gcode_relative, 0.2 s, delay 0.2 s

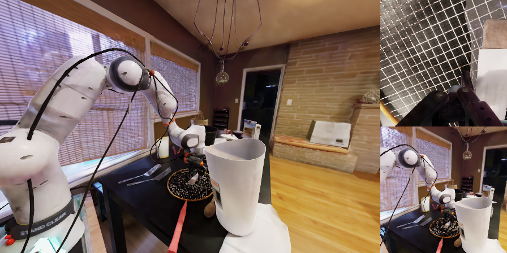R 602 -79 29, 0 1 -100, -20 98 1, 38. Camera 87 -524 510, 70 69 -21, 70 -71 1

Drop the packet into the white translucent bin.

G91 G1 X0.1 Y0.0 Z10.4 A0.0 B0.0 C0.0 S0.1
